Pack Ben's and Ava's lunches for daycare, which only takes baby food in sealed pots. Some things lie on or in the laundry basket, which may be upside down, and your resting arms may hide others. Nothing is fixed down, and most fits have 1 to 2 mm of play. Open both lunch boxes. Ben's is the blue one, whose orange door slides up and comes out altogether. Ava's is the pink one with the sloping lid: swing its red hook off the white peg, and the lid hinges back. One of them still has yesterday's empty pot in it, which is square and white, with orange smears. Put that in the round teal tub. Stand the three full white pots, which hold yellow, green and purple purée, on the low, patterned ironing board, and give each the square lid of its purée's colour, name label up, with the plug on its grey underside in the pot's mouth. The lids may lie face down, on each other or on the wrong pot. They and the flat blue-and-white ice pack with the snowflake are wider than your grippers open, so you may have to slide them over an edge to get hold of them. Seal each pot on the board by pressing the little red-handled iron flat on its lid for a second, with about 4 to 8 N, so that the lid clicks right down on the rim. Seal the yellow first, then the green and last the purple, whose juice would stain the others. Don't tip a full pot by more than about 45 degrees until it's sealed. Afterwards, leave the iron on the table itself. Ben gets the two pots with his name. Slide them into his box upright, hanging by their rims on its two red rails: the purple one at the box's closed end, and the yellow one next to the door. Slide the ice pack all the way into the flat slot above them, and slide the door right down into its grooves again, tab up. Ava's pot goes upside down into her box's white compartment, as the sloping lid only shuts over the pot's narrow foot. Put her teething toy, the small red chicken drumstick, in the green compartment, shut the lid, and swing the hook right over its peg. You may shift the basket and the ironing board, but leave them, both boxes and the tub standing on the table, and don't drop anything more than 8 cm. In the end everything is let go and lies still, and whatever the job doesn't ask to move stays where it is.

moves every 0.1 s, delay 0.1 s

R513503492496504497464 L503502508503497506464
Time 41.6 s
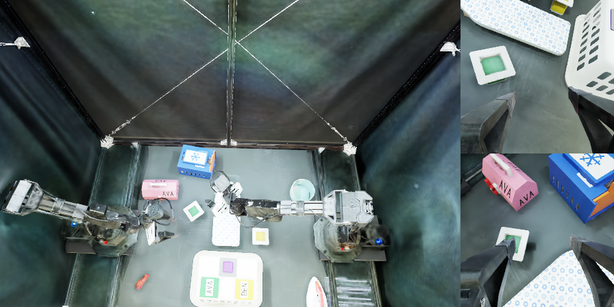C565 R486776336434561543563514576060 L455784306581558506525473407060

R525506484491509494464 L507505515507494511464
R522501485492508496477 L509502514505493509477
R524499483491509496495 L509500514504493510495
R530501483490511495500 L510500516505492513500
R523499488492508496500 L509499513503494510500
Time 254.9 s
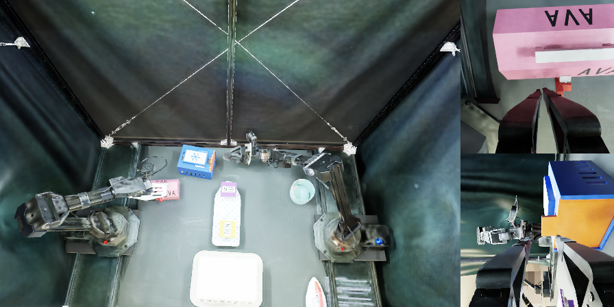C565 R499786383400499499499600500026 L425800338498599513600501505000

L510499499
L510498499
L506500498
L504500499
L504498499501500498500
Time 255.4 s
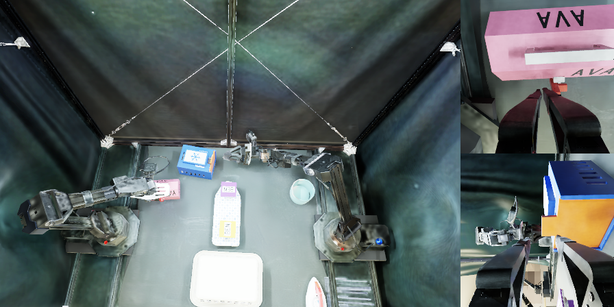C565 R499786383400499499499600500026 L427800339498599513600502505000

L503497500
L500490499
L496486497
L493483494
L492483494
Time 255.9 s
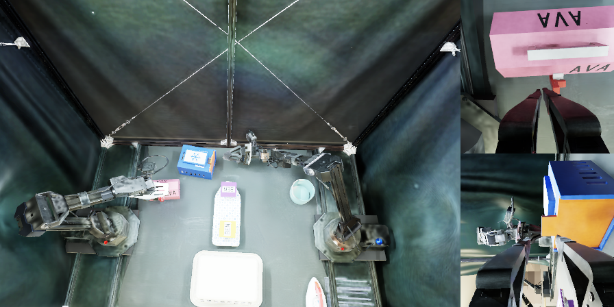C565 R499786383400499499499600500026 L426796338499599514600500506000

L495489496
L498495498
hold
hold
hold
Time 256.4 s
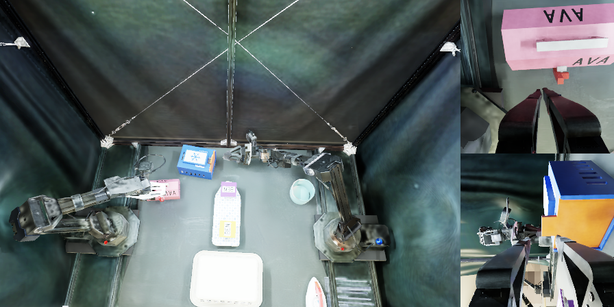C565 R499786383400499499499600500026 L425793337499599514600500506000

hold
L514484509499502500517
L527467518497504500517
L533469524497504501513
L533479524498503500500
L532486523498503500500
L522491516
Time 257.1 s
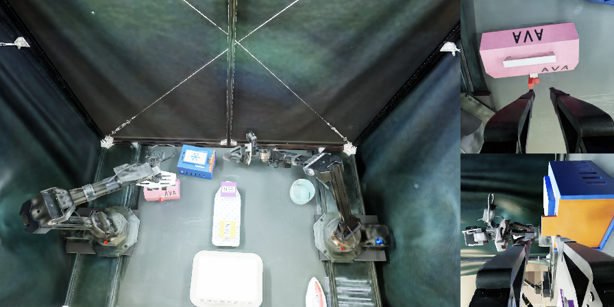C565 R499786383400499499499600500026 L438782346500599510600500499017

L523495517499502500500
L527497520498503500500
L532497524498503500500
L523498517
L523498517499502500500
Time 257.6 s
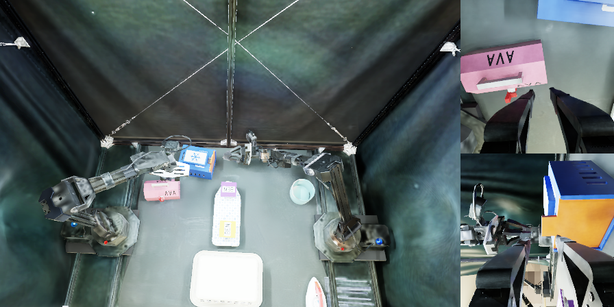C565 R499786383400499499499600500026 L450781354500600508600501495017

L528498520499502500500
L533498524498503500500
L523497518
L523497518499502499500
L527497520499503499500
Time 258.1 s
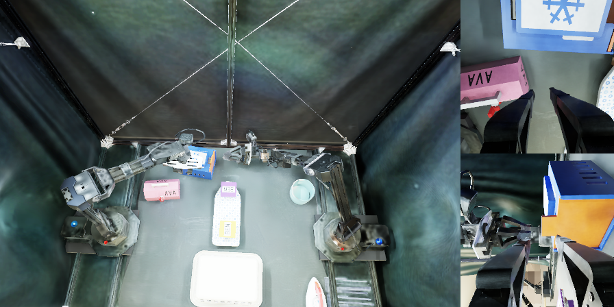C565 R499786383400499499499600500026 L461781362499600505600501490017

L533497524499503499500
L523496517
L523495517499502499500
L526495519
L527495520499502499500
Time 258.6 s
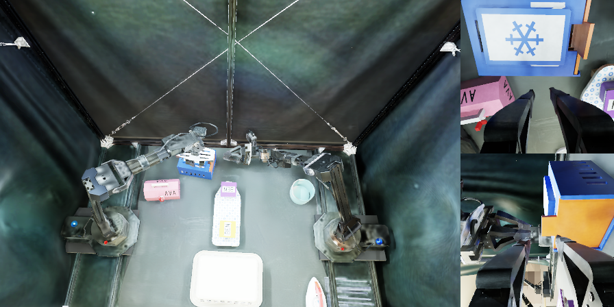C565 R499786383400499499499600500026 L473782371499600502599501486017

L521494516
L518493514500502498500
L515493512
L513493510500501498500
L511492508
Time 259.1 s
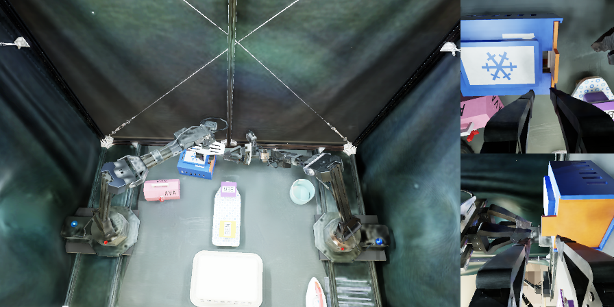C565 R499786383400499499499600500026 L482782377499600500599501483017

L508492508
L507492506500501499500
L507491506
L507491506
L507492506
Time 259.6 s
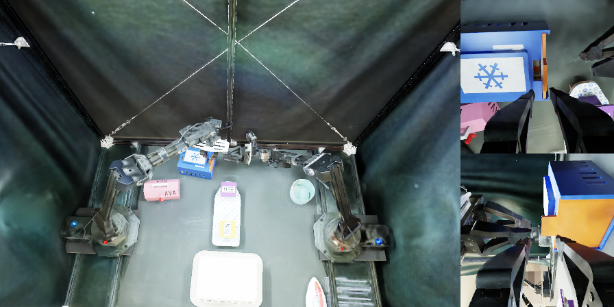C565 R499786383400499499499600500026 L485782379498600499598501482017

L504492504
L502492502
L500491502
L500491501
L500491501
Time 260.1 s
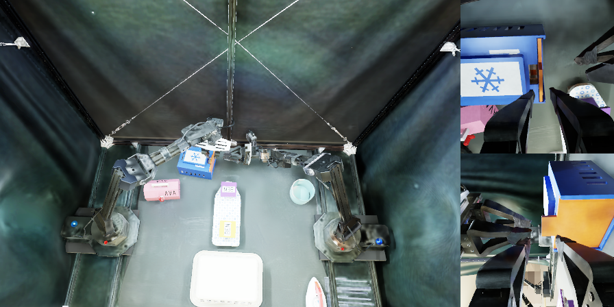C565 R499786383400499499499600500026 L486782380499600499598501482017

L500491501
L500492501
L500492502
L500493501
L501493500
L501495500
L501498500
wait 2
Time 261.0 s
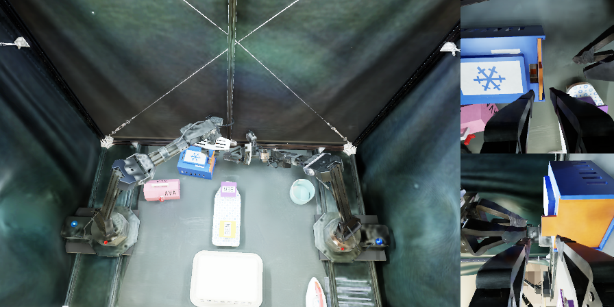C565 R499786383400499499499600500026 L486781380500600500598500482017

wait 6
L499513499
L497524498499501501500
L496528497
L496525497
L497523498
L496524498
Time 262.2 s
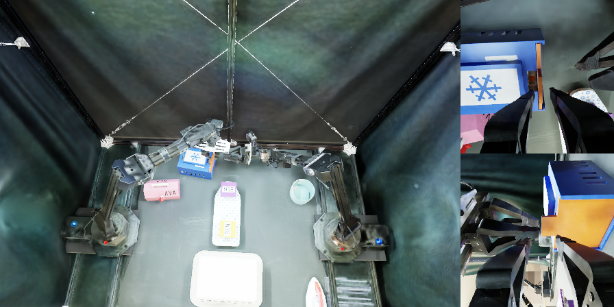C565 R499786383400499499499600500026 L487786380501600501598499481017

L496520497498500502500
L495516497498499503500
L497512499498500502494
L498509499499500502494
L498509500499500502485
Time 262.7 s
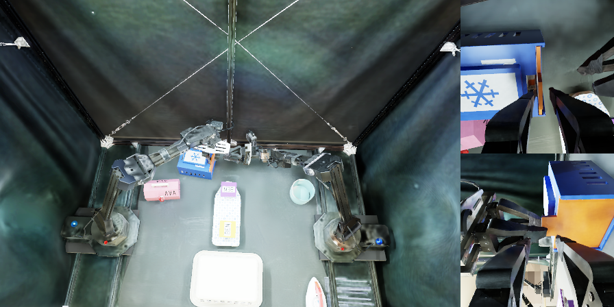C565 R499786383400499499499600500026 L487788380502600501598498481014

L498509499499500502488
L498509499
L498509499
L498509499
L498509502499494502497
L498509506498489502497
L499509509498485502497
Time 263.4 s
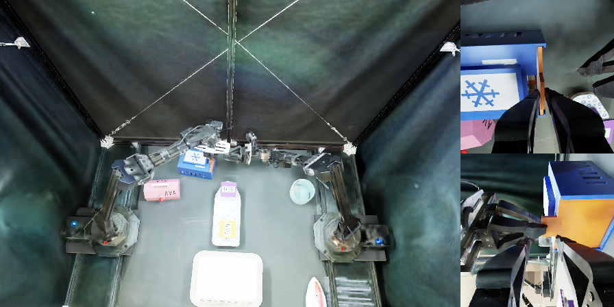C565 R499786383400499499499600500026 L487788381501600501599499486004

L498509511498484502497
L497508509499489501497
L495508507499494502497
L494504507499496501497
L495500507500497500497
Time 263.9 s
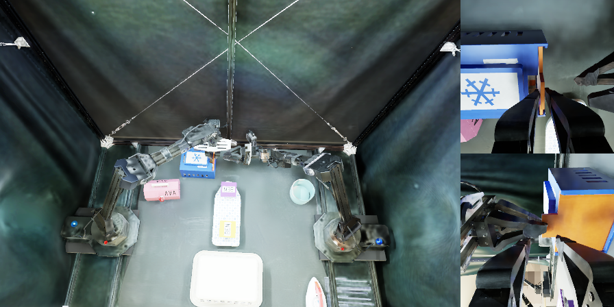C565 R499786383400499499499600500026 L488788382502600501600498498004

L494494507500497501497
L494488506500497501497
L495480506
L495476505
L496474505
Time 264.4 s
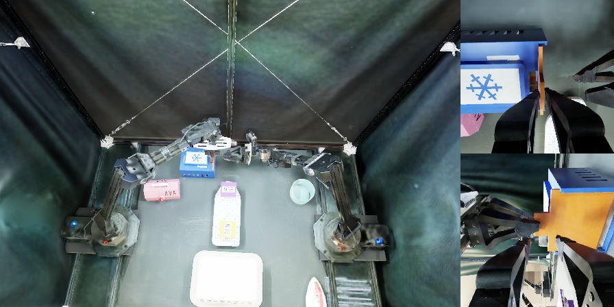C565 R499786383400499499499600500026 L487784382501600500600499499004

L496472504
L496476504500498500497
L497479503499499501497
L497478503
L497479502
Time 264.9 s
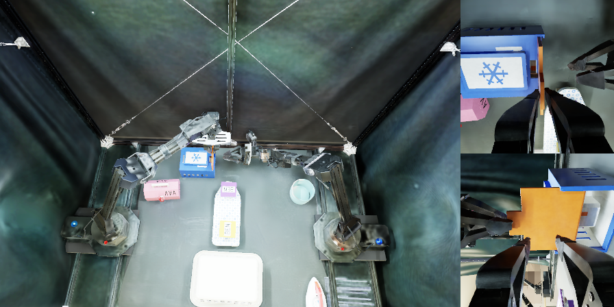C565 R499786383400499499499600500026 L487774383500600500600500499004

L497477502
L497475502
L484477501
L470481500
L475485500
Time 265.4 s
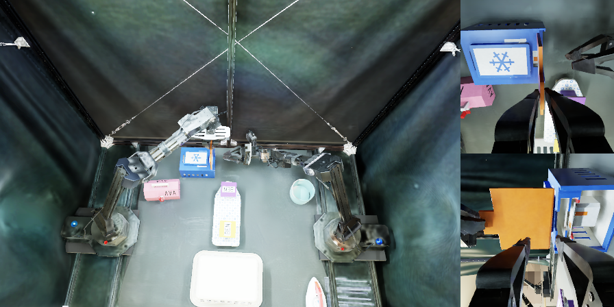C565 R499786383400499499499600500026 L483765382499600499600501500004

L471490502
L464499501
L467500501
L465500501501499500497
L465501499
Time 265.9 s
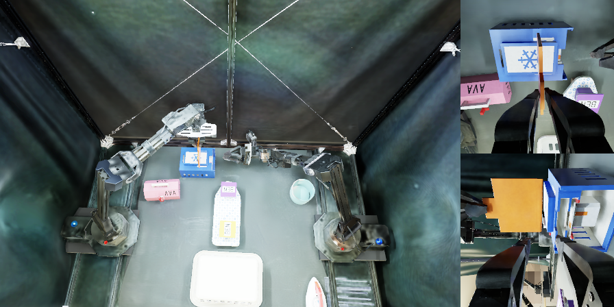C565 R499786383400499499499600500026 L470763383500600499600500500004

L466500499
L476500500
L480501500
L482502499
L482501499
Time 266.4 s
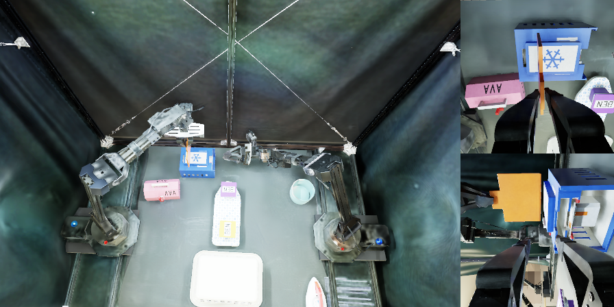C565 R499786383400499499499600500026 L460763383500600500600500500004

L483501499
L486502500
L487502499
L488502499
L489502499
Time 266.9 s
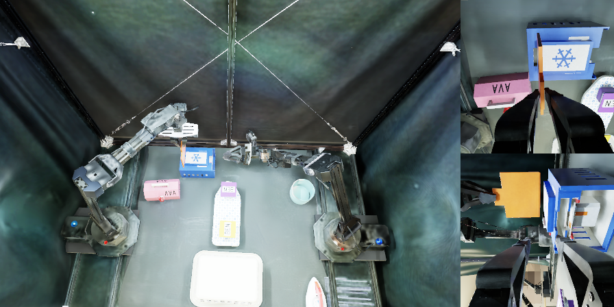C565 R499786383400499499499600500026 L455762383500600500600500500004

L489502500
L491502500
L494502500
L496503499
L498502499
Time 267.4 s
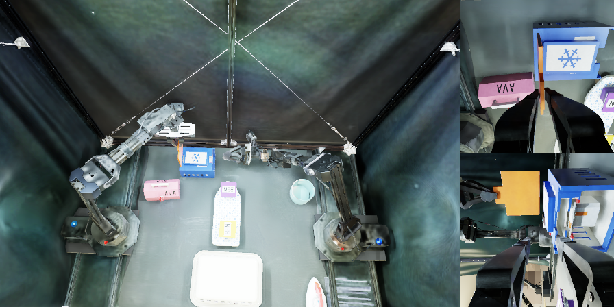C565 R499786383400499499499600500026 L453762383501600500600499500005

L497502499
L498501499
L498502500
hold
hold
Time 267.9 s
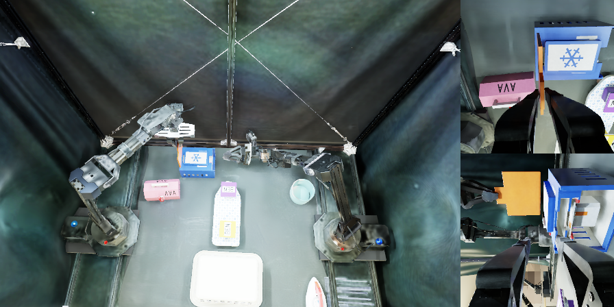C565 R499786383400499499499600500026 L452763383500600500600500500005

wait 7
L501503500501501500497
L502505500501502500497
L503507499502503500497
L504508498501503500497
L505508498
L505506498
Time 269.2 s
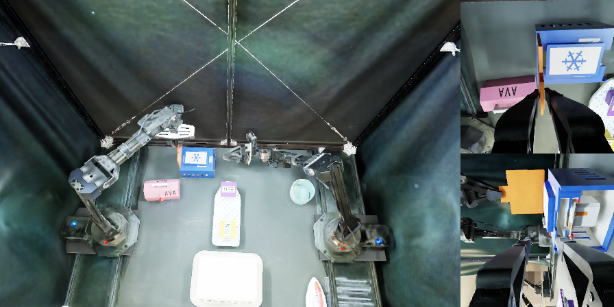C565 R499786383400499499499600500026 L452766384500600501600500499005

L505504498
L504503497
L504503497
L504502497
L503502498
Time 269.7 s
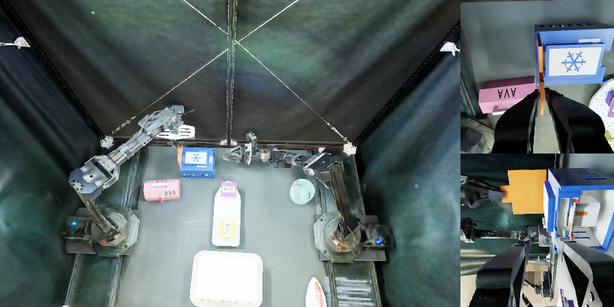C565 R499786383400499499499600500026 L453766383500600502600500498005

L502502499
hold
L501502500
hold
L506500501500500499497
L511497503501500499497
L514498502
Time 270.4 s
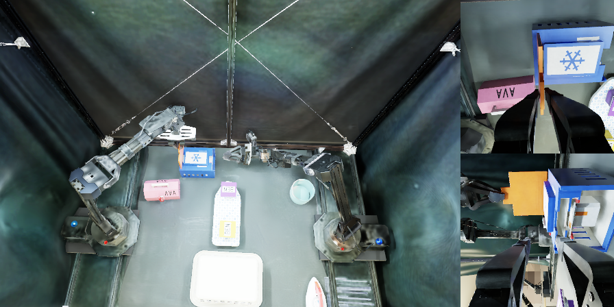C565 R499786383400499499499600500026 L454767383500600501600500497005

L515496502
L515497501
L515496502
L515496501
L515496501
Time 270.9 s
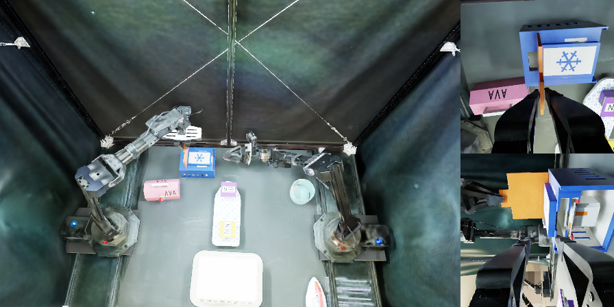C565 R499786383400499499499600500026 L460767383500600502600500496005

L515496501
L515496501
L510497501
L506496501
L501495501
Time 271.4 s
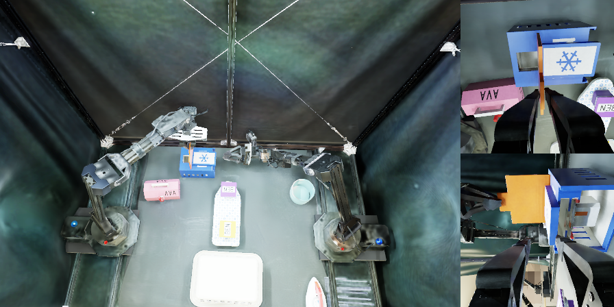C565 R499786383400499499499600500026 L464767383500600502600500496005

L497493501501498498497
L494494501
L492495501
L493498501500498500497
L495501502
L495504503
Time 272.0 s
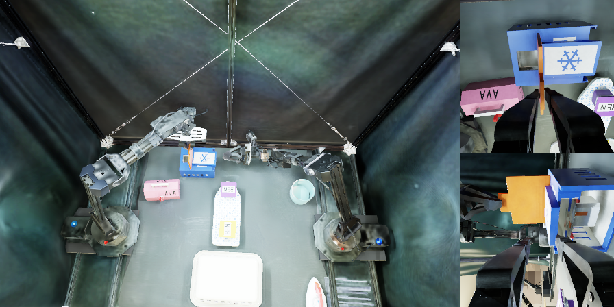C565 R499786383400499499499600500026 L464767382500600502600500496005

L495507503
L496508503499499501497
L496506502
L497504502499499501497
L497505502
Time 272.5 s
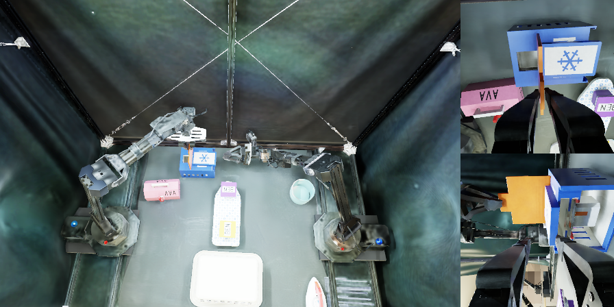C565 R499786383400499499499600500026 L463767382501600502600499496005

L497505502
L497505502
L497504502
L497505502
L497505502
L497505502
L497504502
L497504502
L497504502
L497504502
L497504502
L498504502
L497504502
L497504502
L497504502
L498505502
R500496495500501494500 L497505502
R499490491500502488500 L497504502
R500489492500503484500 L497504502
R499491493500503483500 L497504502
R500497496500502489500 L497505502
R501497497501501495500 L497505502
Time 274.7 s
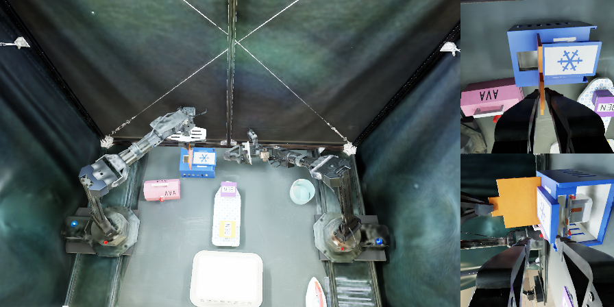C565 R499784382402519504519598499026 L463767382501600502600499496005

R501499497 L497504502
R500497496 L497505502
R499496496 L497504502
R499497496 L497504502
R500498497 L497505502
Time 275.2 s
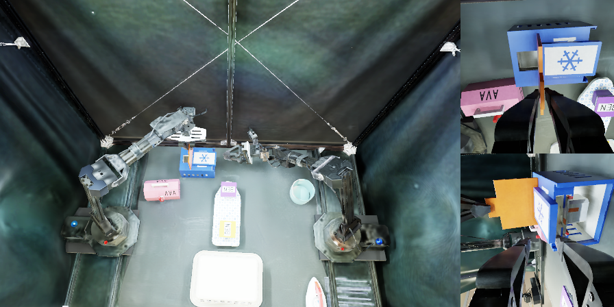C565 R500784382402521504521598499026 L463767382501600502600499496005

R500498498 L497504502
L497504502
L497505502
L497504502
L497505502
L497504502
R491510502 L497504502
R482518502 L497504502
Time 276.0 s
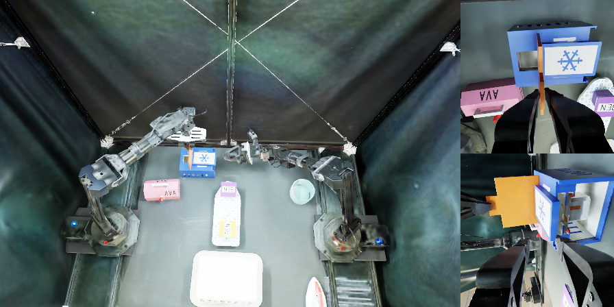C565 R499784382402521504521598499026 L463767382501600502600499496005

R478521502 L497505502
R479519501 L497505502
R482512503 L497504502
R484509504 L497505502
R484508503 L498504502
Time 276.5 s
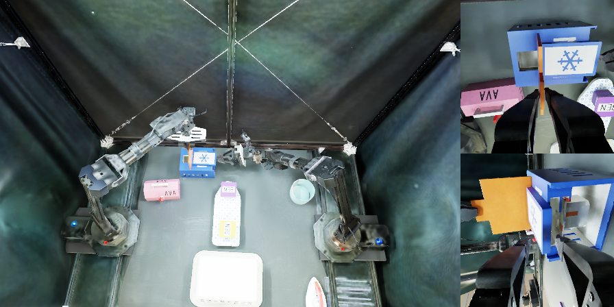C565 R491789381402521504521598499026 L463767382501600502600499496005

R485508504 L497505502
R489506503 L497505502
R494505504 L497504502
R498502503500500500489 L498504502
R499500502499500500489 L497504502
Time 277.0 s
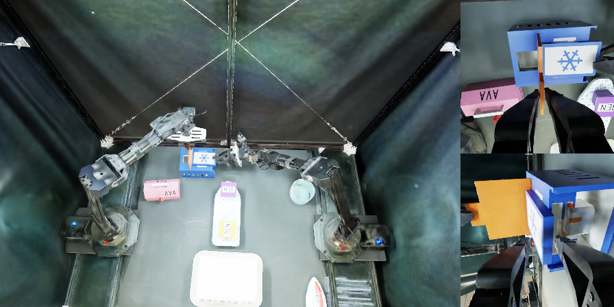C565 R488790381402521503521598499022 L463767382501600502600499496005

R499499502500500500478 L497505502
R500499503500500500483 L497504502
R499499502501500500487 L497505502
R499499503501500501487 L497505502
R499499504501501501487 L497505502
R500495504 L497504502
R502491505 L497505502
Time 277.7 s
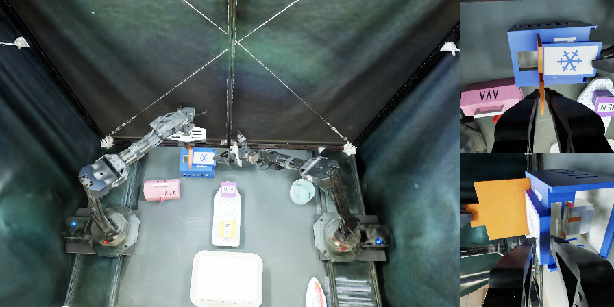C565 R488790381402521503521598498013 L463767382501600502600499496005

R503483503 L497504502
R503475500 L498504502
R503481501 L498504502
R503491501500500500490 L497504502
R503497502499500500490 L498504502
